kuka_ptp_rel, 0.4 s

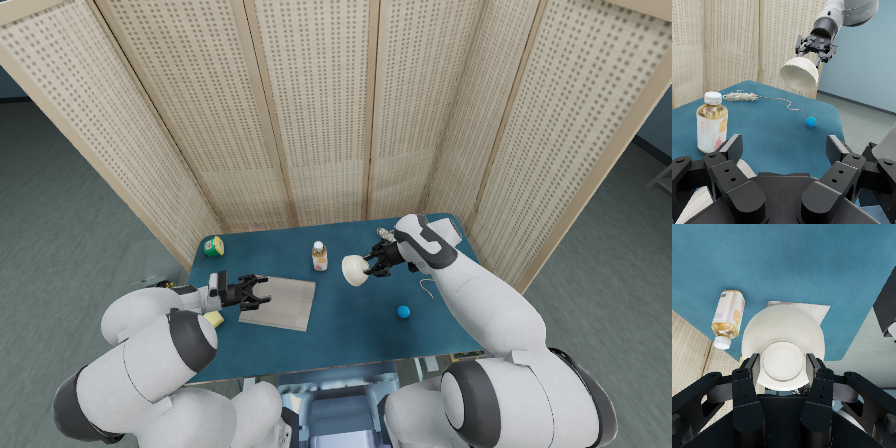R joints 8 -20 -16 -146 49 119 18, 435 -159 296, 13 71 -69, -99 15 -3, 47. L joints 30 0 0 -147 -68 90 91, 404 209 249, 19 -96 -21, -95 -24 22, 85. Camera -50 -19 1123, 64 -4 -77, -10 -100 -3

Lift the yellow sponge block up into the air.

R: PTP_REL {A1 -2.54, A2 -1.66, A3 1.13, A4 -1.74, A5 -8.44, A6 1.82, A7 2.12}
R: GRIP(6.8)
L: PTP_REL {A1 1.87, A2 -2.25, A3 1.30, A4 1.78, A5 8.83, A6 6.81, A7 -5.58}
L: GRIP(85.0)
